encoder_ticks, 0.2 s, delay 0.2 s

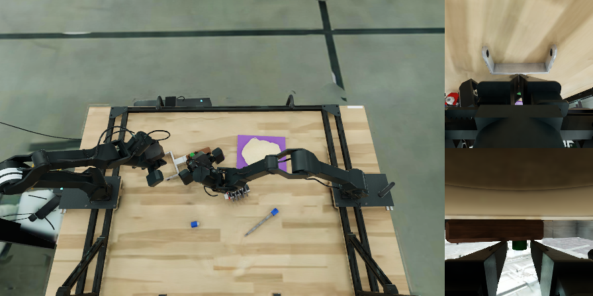R joints -1 146 93 21 48 24, 149 126 32, 76 54 -36, -58 81 0, 28. L joints 28 60 18 -12 6 9, 112 237 54, 20 -54 -82, 94 35 1, 0. Camera -291 4 1042, 43 1 -91, -1 -100 -1
2034,3704,3102,2291,2595,2325,28,2370,2735,2247,1915,2115,2147,0

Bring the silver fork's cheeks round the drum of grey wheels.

2044,3522,2940,2186,2513,2507,28,2344,2906,2403,1837,2094,2124,17
